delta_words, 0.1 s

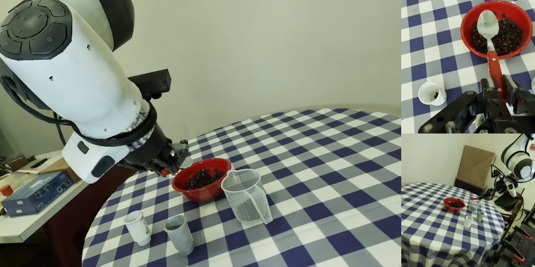R -135 201 471, 0 75 66, 99 10 -11, 17. Camera 362, -10 30 95, 95 32 0

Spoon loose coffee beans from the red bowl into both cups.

R right 4 down 37 away 24 tipnear 3 cw 5 tipright 5 close 17
